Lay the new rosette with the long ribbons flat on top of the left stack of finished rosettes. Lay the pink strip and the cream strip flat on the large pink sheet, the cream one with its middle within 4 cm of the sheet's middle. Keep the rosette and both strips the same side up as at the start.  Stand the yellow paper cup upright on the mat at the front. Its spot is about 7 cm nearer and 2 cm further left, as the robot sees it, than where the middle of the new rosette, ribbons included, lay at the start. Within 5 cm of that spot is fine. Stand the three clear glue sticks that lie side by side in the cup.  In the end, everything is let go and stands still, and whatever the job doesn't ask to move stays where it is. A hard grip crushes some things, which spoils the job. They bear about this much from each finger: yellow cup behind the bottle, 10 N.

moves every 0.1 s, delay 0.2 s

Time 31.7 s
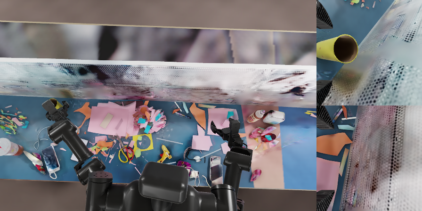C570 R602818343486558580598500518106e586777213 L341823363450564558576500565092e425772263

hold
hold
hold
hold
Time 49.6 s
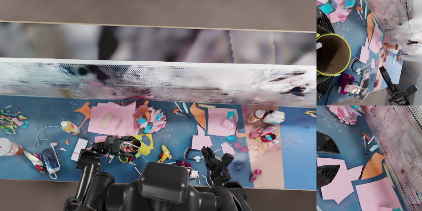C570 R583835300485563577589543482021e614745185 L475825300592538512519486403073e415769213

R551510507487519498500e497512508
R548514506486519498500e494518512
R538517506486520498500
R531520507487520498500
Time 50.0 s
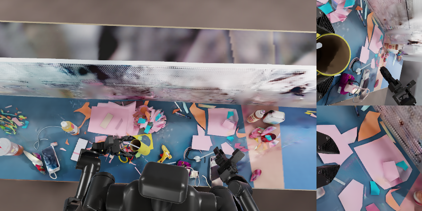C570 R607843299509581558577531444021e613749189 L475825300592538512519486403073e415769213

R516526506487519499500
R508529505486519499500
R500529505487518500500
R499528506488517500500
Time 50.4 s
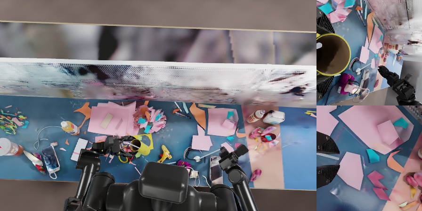C570 R617854298526591533556514419021e608760199 L475825300592538512519486403073e415769213

R498522506491513500500
R498515506494510500500
R500507503497505500500
R500502503
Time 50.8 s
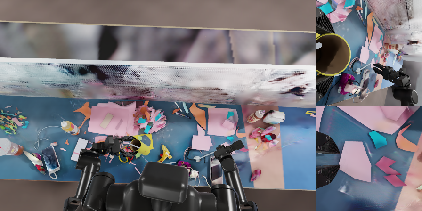C570 R617863299531594515540502408021e601769209 L475825300592538512519486403073e415769213

R501500501
hold
hold
R498501502
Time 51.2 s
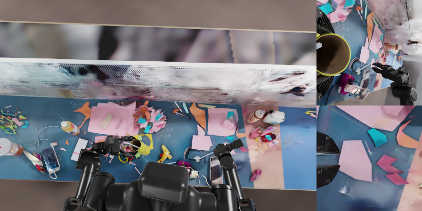C570 R617864300531594513538500407021e600771212 L475825300592538512519486403073e415769213

R496503504
R495503504
R494503504500499500500
R495504504
R495504504
R496505503
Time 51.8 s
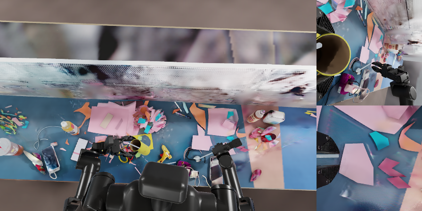C570 R615866301531594513538500408021e599772214 L475825300592538512519486403073e415769213

R497506503
R497505502500499500500
R498505501
R500506500
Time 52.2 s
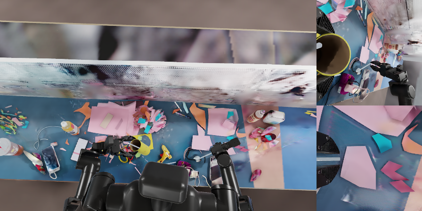C570 R614868302531594513539500408021e598773215 L475825300592538512519486403073e415769213

R500507500
R499506500
R499506500
R500500500
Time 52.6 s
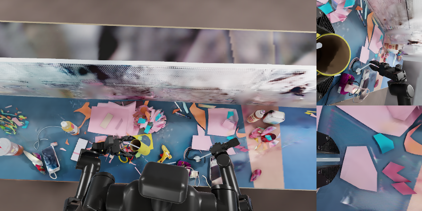C570 R614869303531594513539500408021e597773216 L475825300592538512519486403073e415769213

R500500500500500500500
hold
hold
R500501499500500500479
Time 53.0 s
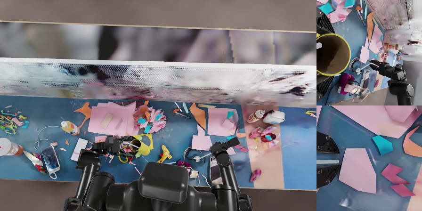C570 R614870304531594514539501408021e597773217 L475825300592538512519486403073e415769213

R500501499500500500479
R500501499500500500487
R500500499500500500495
R500500499500500500495
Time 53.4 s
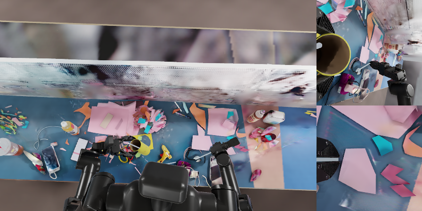C570 R614870304531594514539501408006e597773217 L475825300592538512519486403073e415769213

R500500499500500500495
R500494499
R500488500
R502474502
R502462502
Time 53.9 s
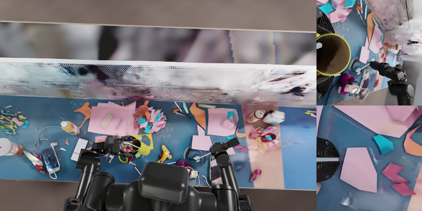C570 R613868303531594514539501408006e598772215 L475825300592538512519486403073e415769213

R502474503
R502491503
hold
R501498501
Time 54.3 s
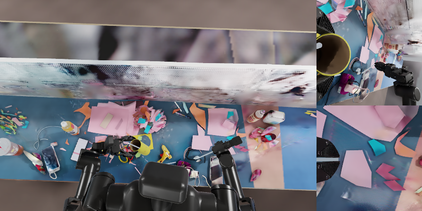C570 R614859303531594514539501408007e600771213 L475825300592538512519486403073e415769213

R501498501
hold
hold
hold
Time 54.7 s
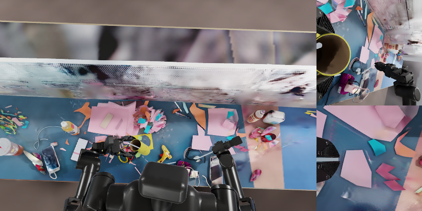C570 R614859303531594514539501408007e600771212 L475825300592538512519486403073e415769213

hold
R487489507505494500495
R473477513509488501495
R461469516513483502495
R457466517515481502495
R454465515515480502495
R454464515515480502495
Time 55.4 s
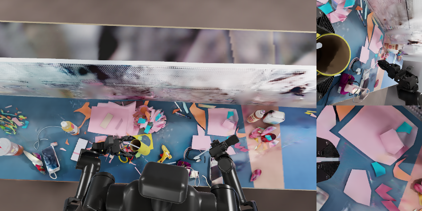C570 R603848310526590534555515418007e602768207 L475825300592538512519486403073e415769213

R454464513515480502495
R454465512515481502495e505492489
R453466510514481502495e504493491
R454465510514481502495
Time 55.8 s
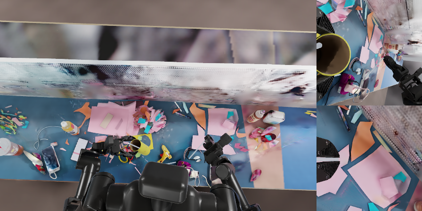C570 R584833318510580560576533443007e607763201 L475825300592538512519486403073e415769213

R454465509515480502495
R453466506515480502495
R453466503515481502495
R453466503515481502495
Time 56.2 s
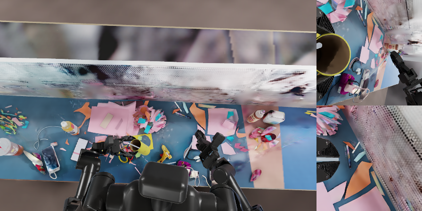C570 R565818323489564576587544476007e609760199 L475825300592538512519486403073e415769213

R452466500515481502495e501500502
R453465499515481502495e500502503
R452466497515481503495
R452466495515481503495
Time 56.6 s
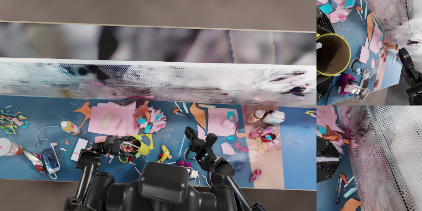C570 R546803325465546582588546511007e612758200 L475825300592538512519486403073e415769213

R452466491515481502495
R451466489516481502495
R450467485516481503495
R450468482515481503495
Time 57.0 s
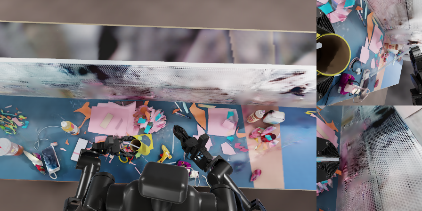C570 R526789322441526577579542546007e612759204 L475825300592538512519486403073e415769213

R449469479515481502495
R449467477516481502495
R449467476515481503495e483517517
R449467476515481503495e479519521
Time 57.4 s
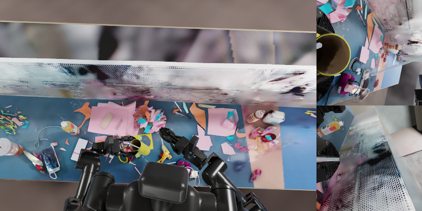C570 R502775313419508558558527577007e610764211 L475825300592538512519486403073e415769213

R449468477515481503495
R449469477516481503495
R450476482513484503495
R450483487510487502495
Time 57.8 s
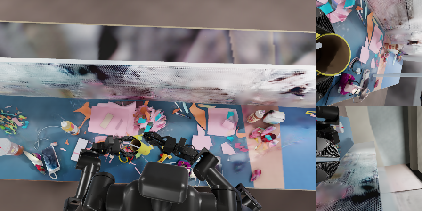C570 R484764305407496537536511593007e603770219 L475825300592538512519486403073e415769213

R458497495506493501495
R465507502502497501495
R478523502
R489532501
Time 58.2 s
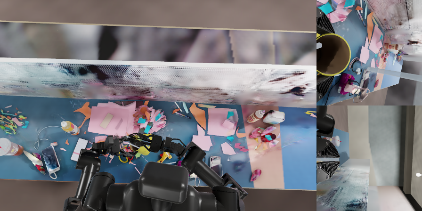C570 R466760301403491522522500598007e593775230 L475825300592538512519486403073e415769213

R499538499e492504489
R504536497e494503487
R509541498
R512550499
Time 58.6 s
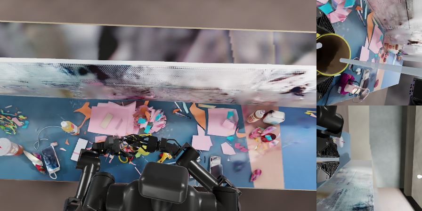C570 R462772302403491521521500598007e587777229 L475825300592538512519486403073e415769213

R513558498
R513561498
R511552498
R508542498
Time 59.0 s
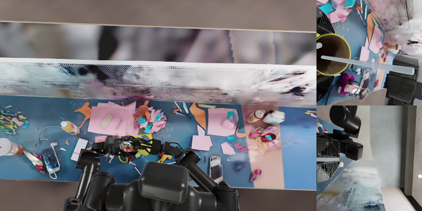C570 R468792301403490521521499598007e585778227 L475825300592538512519486403073e415769213

R505528499
R503520500
R500508501501500500516
R499502501501500500516
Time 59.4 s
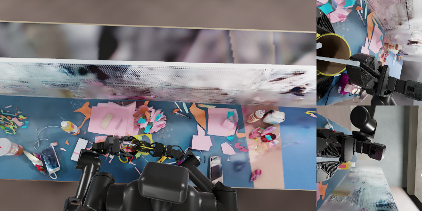C570 R472808300403491521521500598007e581779227 L475825300592538512519486403073e415769213

R499498501501500500512
R499498501500500500505
R499498501
hold
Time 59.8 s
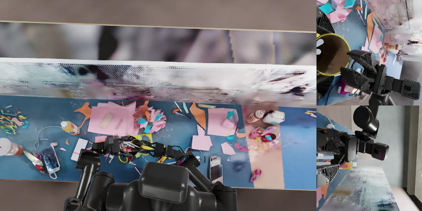C570 R471809300403491521521500598020e580780228 L475825300592538512519486403073e415769213

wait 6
R520500494500500498500
R540499489500499496500
R541513479500496486500
R530521472501494478500
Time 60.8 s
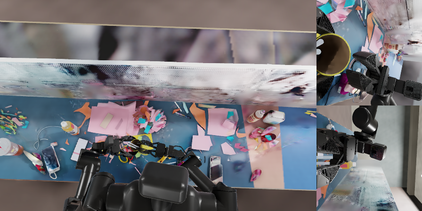C570 R479808298402494521521499598021e587777226 L475825300592538512519486403073e415769213

R518521471501493476500
R511522471500493475500
R506520473501493476500
R506521474501493477500
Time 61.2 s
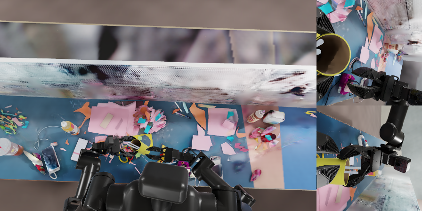C570 R488818289404524513513495599021e602771222 L475825300592538512519486403073e415769213

R504521477501493477500e502499504
R504521479501493476500e494504508
R500516483501494479500
R497513486500494482500
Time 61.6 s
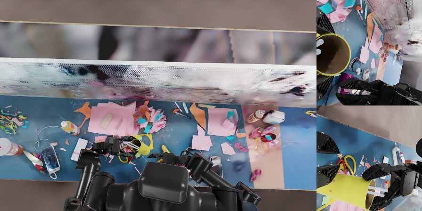C570 R492830279419558505501493600021e606768223 L475825300592538512519486403073e415769213

R497514488500495484500
R496513490501495486500
R497524488500494482500
R498535487500493478500
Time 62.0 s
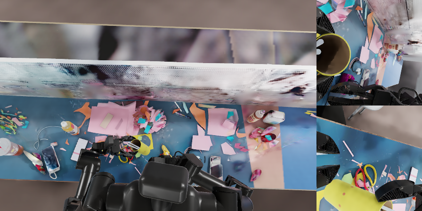C570 R493837274438579499492495600021e600772231 L475825300592538512519486403073e415769213

R496547489501494482500
R496554493501496487500
R500547496500498491500
R498532498500498495500
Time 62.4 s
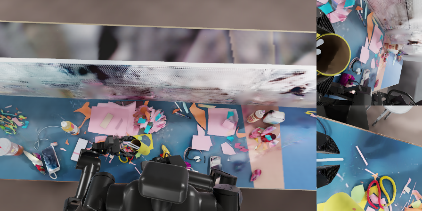C570 R492856270463593495484499599021e587776241 L475825300592538512519486403073e415769213

R499516499
R499505499
hold
hold
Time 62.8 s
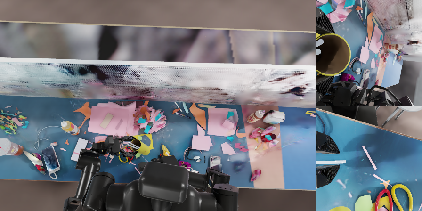C570 R492864270468594494482500598021e582777242 L475825300592538512519486403073e415769213

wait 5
R500503501
R500505502
R500505503
R500505504
R500505504500499500500
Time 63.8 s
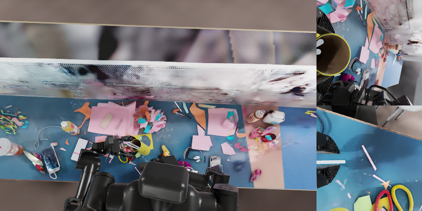C570 R491865270467594494482500598021e581777242 L475825300592538512519486403073e415769213

R500504503
R500505502
R500506501
R501505501
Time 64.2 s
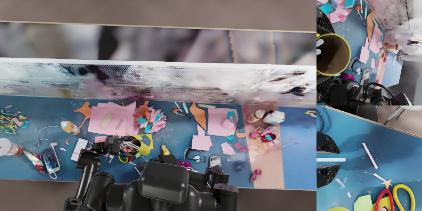C570 R491867271467594494481500598021e580777242 L475825300592538512519486403073e415769213

R501504500
R500504499
R500505499
R500505499
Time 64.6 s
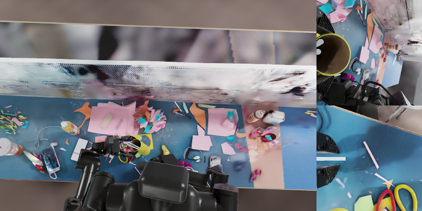C570 R491869272468594494480499598021e580778243 L475825300592538512519486403073e415769213

R501505499
R500500500500500500500
R500500500
hold
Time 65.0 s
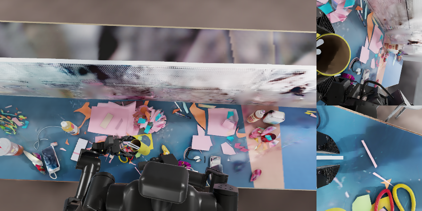C570 R490870272466594494480499598021e579778243 L475825300592538512519486403073e415769213

hold
R501501500500500500479
R501501500500500500479
R501501500500500500487
R501500500500500500495
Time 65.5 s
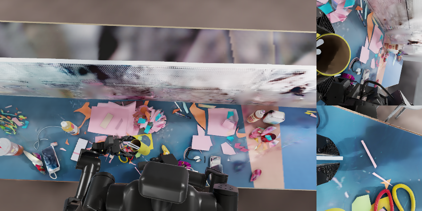C570 R490870272466594494480499598010e579778243 L475825300592538512519486403073e415769213

R501500500500500500495
R501500500500500500495
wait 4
R492499497
R484497495499501500495
R473496490
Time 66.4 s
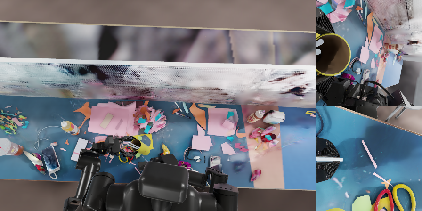C570 R490870272467594495480499598006e577778243 L475825300592538512519486403073e415769213

R467497489
R465497488500500502495
R466496490500500503495
R467494490500499504495
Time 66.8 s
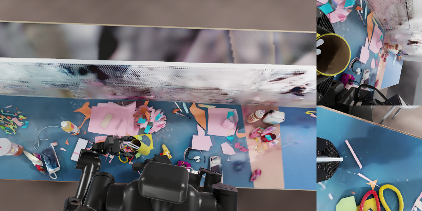C570 R480869270466594494481499598006e571779242 L475825300592538512519486403073e415769213

R467491491501499506495
R469486490502500508495
R471483490502501510495
R476477493501501513495
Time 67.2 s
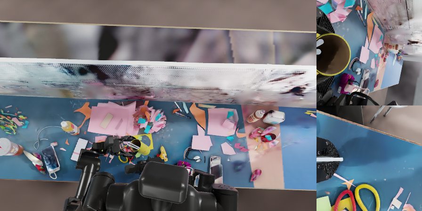C570 R468866267460592496481496598006e564780241 L475825300592538512519486403073e415769213

R483474494500500514495
R495467498499501514495
R500457499497501516495
R502462502497500513495e530496499
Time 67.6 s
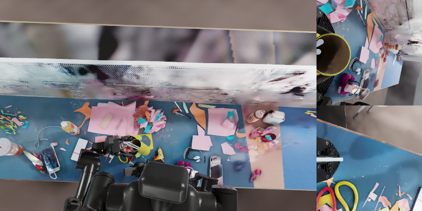C570 R460857265445583498483491598007e569780236 L475825300592538512519486403073e415769213

R503471503498500510495e522496501
R500483503500500506495
R500494502
R498498499
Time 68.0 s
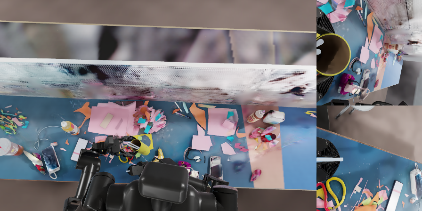C570 R460844265431573496485491598007e579779234 L475825300592538512519486403073e415769213

R498498499
R498499499
R498499499
R499499500
R498509499501500496495
R497519500502500493495
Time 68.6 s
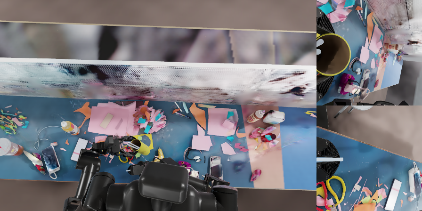C570 R461843265431572496485491598007e579779234 L475825300592538512519486403073e415769213

R495522499502500492495
R497524500502500492495
R497523499502499492495
R498524500502499491495
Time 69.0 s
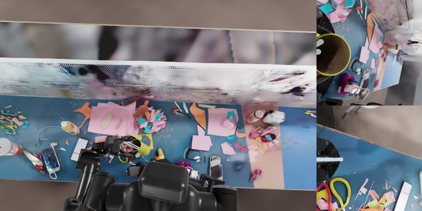C570 R459852265439579498484491598007e573780236 L475825300592538512519486403073e415769213

R501521502501500491495
R506519503500500491495
R509516504499499491495
R510513504499499492495
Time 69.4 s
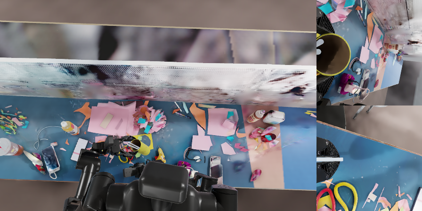C570 R460861265449586498483493598006e566780238 L475825300592538512519486403073e415769213

R505506504500499496495
R502502502e499499507
hold
R500500503
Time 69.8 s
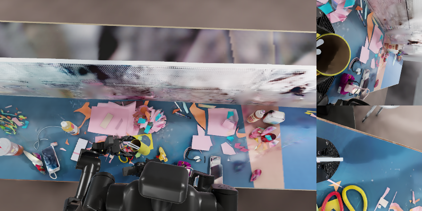C570 R463864265455589496482495598006e563780240 L475825300592538512519486403073e415769213

R500500502
hold
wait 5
R506500502
R513499503
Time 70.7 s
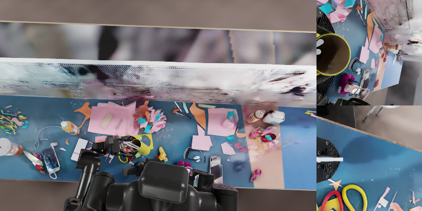C570 R463864266456590496481495598006e564780242 L475825300592538512519486403073e415769213

R517500504
R516500504
R516500504
R516500504
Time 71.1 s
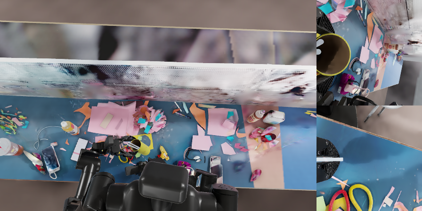C570 R467864267456590496481495598006e568780242 L475825300592538512519486403073e415769213

R510499503
R503499501
hold
hold
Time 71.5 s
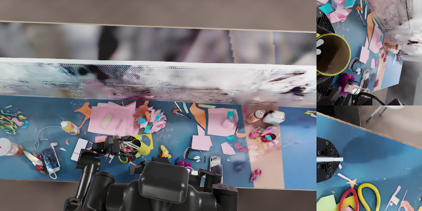C570 R472864267456590496481495598007e572779241 L475825300592538512519486403073e415769213

hold
R501505501499500497495
R501510501498500495495
R498511501498500494495
R499511500498500494495
